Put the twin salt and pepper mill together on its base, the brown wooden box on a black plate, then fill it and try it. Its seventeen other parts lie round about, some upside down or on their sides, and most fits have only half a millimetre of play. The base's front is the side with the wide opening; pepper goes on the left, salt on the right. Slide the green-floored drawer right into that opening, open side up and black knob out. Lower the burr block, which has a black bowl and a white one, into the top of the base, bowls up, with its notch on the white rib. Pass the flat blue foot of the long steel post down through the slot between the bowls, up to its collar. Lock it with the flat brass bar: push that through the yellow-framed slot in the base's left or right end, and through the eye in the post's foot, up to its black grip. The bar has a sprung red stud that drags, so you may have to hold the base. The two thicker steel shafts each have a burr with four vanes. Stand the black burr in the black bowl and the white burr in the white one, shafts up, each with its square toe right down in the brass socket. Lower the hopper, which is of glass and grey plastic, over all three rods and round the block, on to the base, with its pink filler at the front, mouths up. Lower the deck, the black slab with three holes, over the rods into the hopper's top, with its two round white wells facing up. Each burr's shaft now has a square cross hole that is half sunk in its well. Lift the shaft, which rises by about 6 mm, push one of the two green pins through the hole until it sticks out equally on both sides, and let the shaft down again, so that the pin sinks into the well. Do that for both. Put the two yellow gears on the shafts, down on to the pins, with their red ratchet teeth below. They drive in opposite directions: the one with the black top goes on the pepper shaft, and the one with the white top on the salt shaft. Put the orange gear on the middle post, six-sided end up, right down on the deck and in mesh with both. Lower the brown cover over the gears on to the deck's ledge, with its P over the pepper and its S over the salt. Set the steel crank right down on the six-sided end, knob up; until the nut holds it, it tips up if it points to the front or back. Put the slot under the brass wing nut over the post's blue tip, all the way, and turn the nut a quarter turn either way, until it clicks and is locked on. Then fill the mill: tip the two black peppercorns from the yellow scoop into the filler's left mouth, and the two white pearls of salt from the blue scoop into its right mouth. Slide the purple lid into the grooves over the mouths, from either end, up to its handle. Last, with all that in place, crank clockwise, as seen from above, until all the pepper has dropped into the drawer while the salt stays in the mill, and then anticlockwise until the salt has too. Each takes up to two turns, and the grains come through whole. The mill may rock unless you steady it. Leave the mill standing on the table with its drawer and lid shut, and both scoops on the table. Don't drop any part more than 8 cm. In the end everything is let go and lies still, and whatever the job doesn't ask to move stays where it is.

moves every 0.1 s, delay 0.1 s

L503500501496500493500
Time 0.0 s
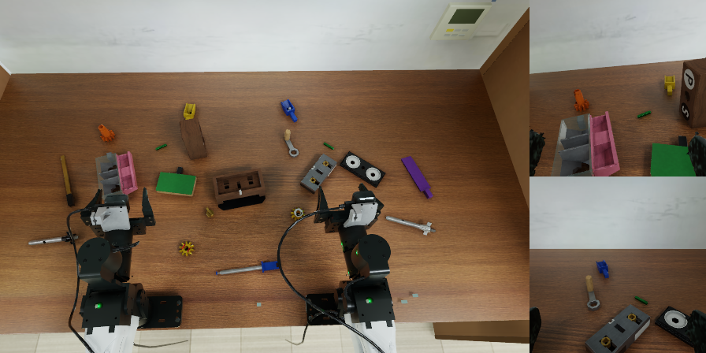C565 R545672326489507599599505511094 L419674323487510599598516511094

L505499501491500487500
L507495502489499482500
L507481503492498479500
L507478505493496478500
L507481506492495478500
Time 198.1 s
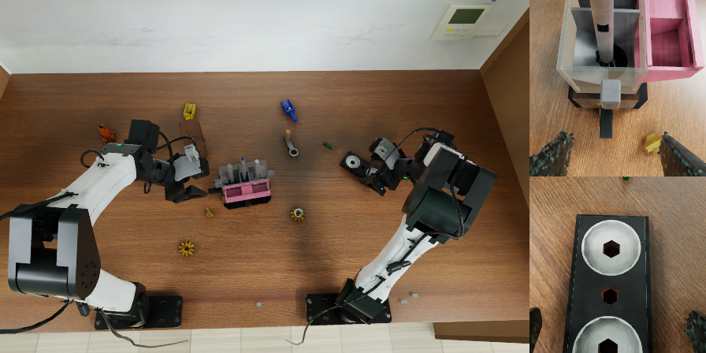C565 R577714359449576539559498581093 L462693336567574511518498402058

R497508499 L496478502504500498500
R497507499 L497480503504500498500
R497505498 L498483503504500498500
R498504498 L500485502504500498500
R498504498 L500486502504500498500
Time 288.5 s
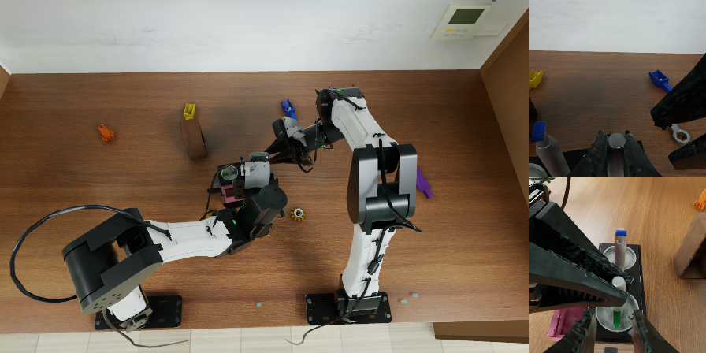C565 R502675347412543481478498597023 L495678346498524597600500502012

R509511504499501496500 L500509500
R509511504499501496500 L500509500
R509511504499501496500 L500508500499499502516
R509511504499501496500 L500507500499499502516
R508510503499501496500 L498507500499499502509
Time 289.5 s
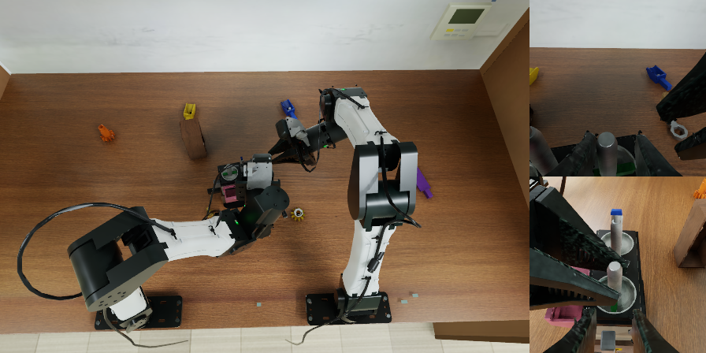C565 R504678348413545481478499598023 L496680347499525597600500500027

L496501500
L497501500
L498501500
hold
hold
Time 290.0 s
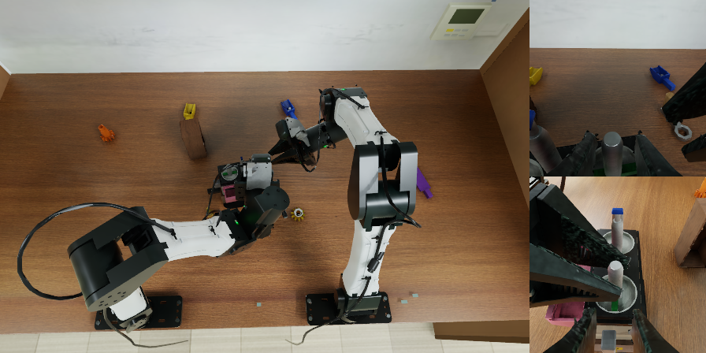C565 R504678348413546481478499598023 L495680346498525597600501502027

hold
R509497495500502495506 L499498493
R518495491501504489506 L498495487
R521499484501506484512 L498485475
R519501479502506481510 L496474467500499497500
R514504479500506482505 L494470469500498495500
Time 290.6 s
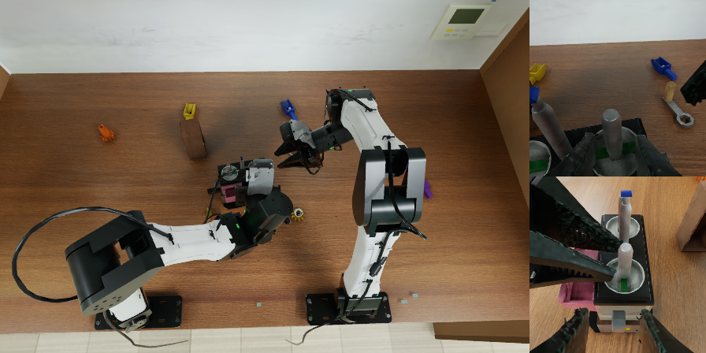C565 R509678346417554484481500598035 L495680341497528596600507501027

R515510478499507481509 L485467476496496491500
R516515476499508479509 L477465482491494488500
R513512479499506483505 L484464489494494484500
R514514479499507481510 L487469489492493479508
R516519478499508479509 L481483486486493483508
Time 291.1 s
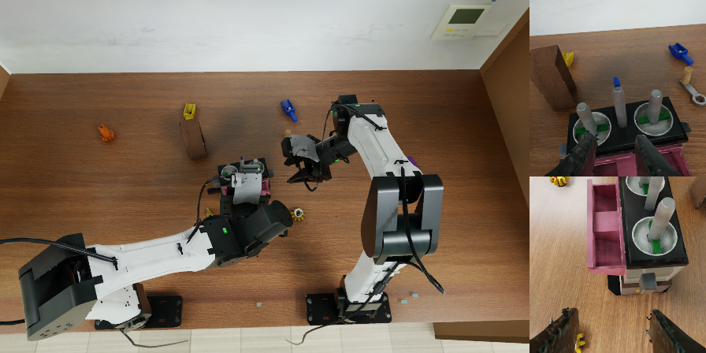C565 R515682339430571491488501599048 L486672331491539592599511505029

R518523473499509476512 L476490483482493483508
R519524473500509476509 L477490483482492480500
R519524476500509478510 L476496482481491480506
R518523479500508479506 L476501481480492482500
R515520483500507483507 L476505480479492483506
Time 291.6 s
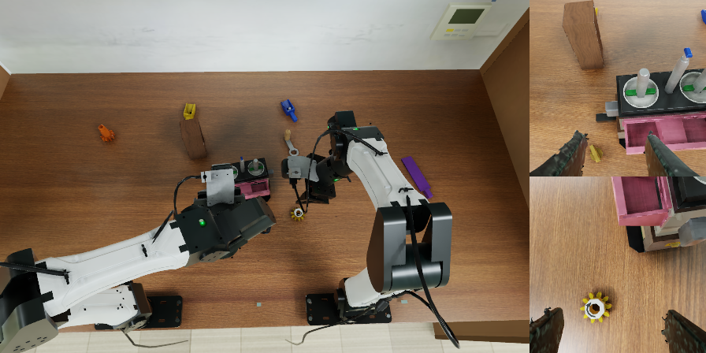C565 R522691330450587497497502600066 L473671323486561578599505513041

R512516486501506485500 L476506480479492484500
R510513488501505488500 L476508479479493485506
R508511490502505490500 L476509478478494487500
R506509492502504492500 L475512476477495488506
R504508492501503494500 L474515475477495489505
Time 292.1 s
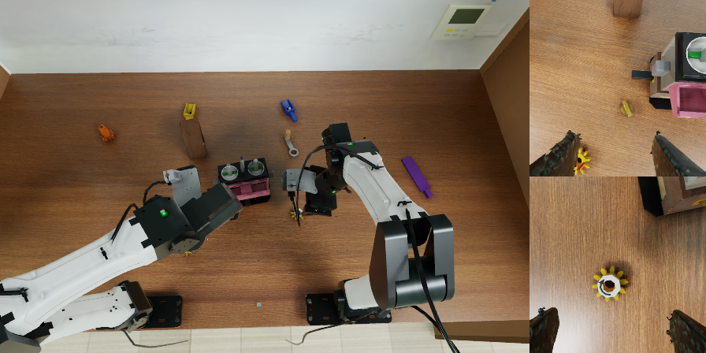C565 R526697326464593499502502600071 L459674315486582556597499526050

R501510494501502495500 L474519474477496490506
R500512495502502496500 L473524472476498491500
R499509495501502497500 L484520478482501493500
R499509494 L487522479483502493505
R498509496 L485525479483502494505
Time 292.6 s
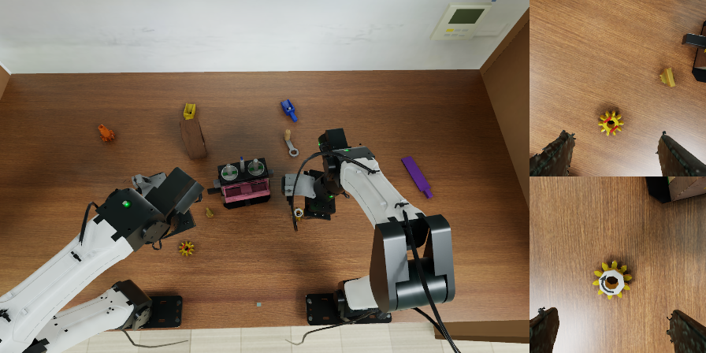C565 R526700326468595501504501600071 L447679308490594532593497537057

R497510495 L483526479484501495500
R498509495 L488524482487502495500
R498508494 L491521485489503495500
R498508495 L493519487491503495500
R498508495 L496516490493503496500
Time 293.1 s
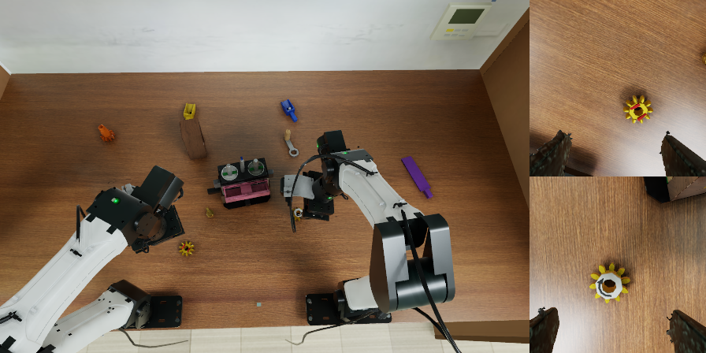C565 R526702326469595502505500600071 L440688302493599515591500541060

R499507495 L498514492495503496500
R499507494 L498512494496502496500
R499507494 L498511494496502496500
R499507494 L498511495497502496500
R499507495 L499511495497502496500
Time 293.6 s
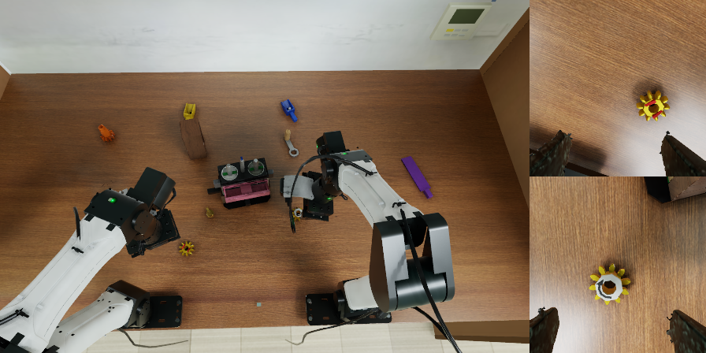C565 R526702326469595502505500600071 L438692300495600508591501541060

R499505496 L499510495497502497500
R499503498 L501507497498502497500
L502506498499502497500
L502505498499501497500
L502505497499501498500
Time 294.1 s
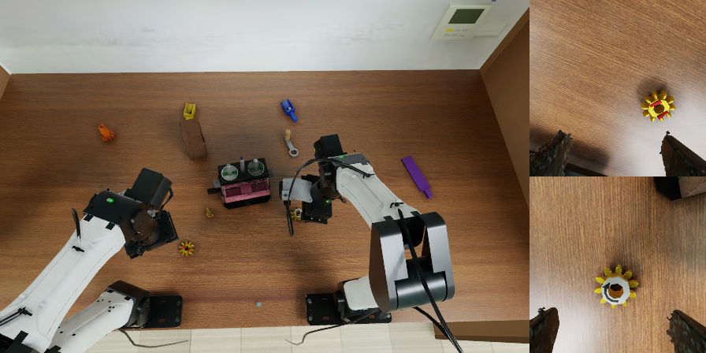C565 R526704324470595501505501600071 L437693299496600507591501541060

L502505497
L502505497
L502504498
L501501499
L501500500
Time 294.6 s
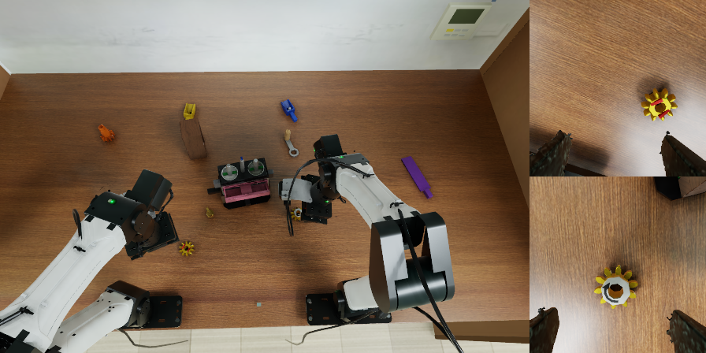C565 R526704324470595501506501600071 L437695299497600506592501540060

hold
hold
hold
R500502500501492500505
R499505500500485500505
R497512501500483500500
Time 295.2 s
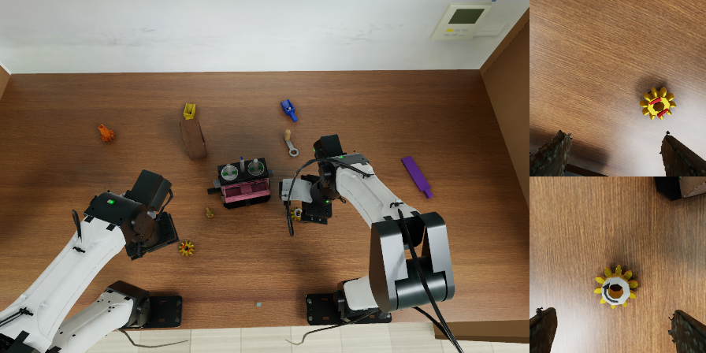C565 R526705324470595501503500600074 L438695299498600506592500540060

R495515502500484501500
R494511504502488501500
R495509503502492501500
R496509501500495501500
R497511498499497501500
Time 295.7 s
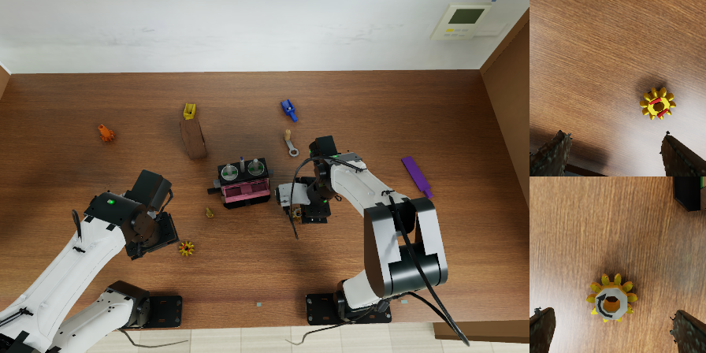C565 R524709325470596498489499599075 L438695299498600506592500540060

R497512497498497501500
R497511497498498501500
R497511497
R498508497
R498505497
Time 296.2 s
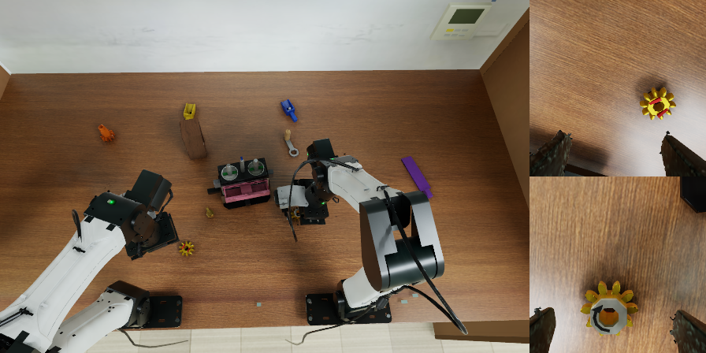C565 R524713325470596498488499599075 L438695299498600506592500540060

R498503498
R498503498
R498503498
R499503498
R499502498
R498501499
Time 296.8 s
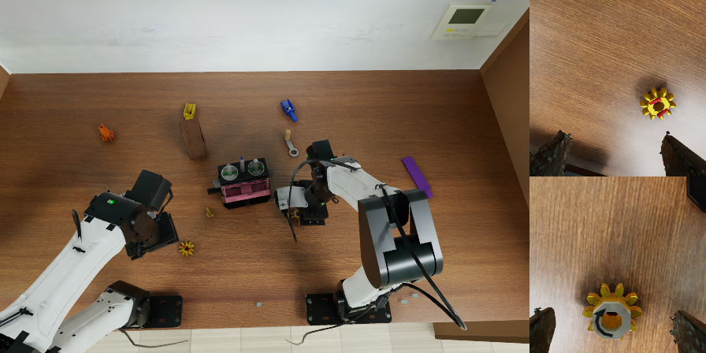C565 R524713325471596497488500599075 L438695299498600506592500540060

R498500499
hold
hold
hold
hold
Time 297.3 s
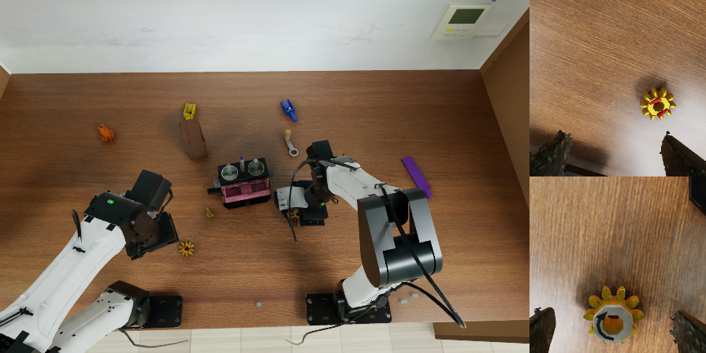C565 R523714325470595496487500599075 L438695299498600506592500540060

hold
R500500500500500500460
R501500500500500500460
R501500500500500500460
R500500500500500500463
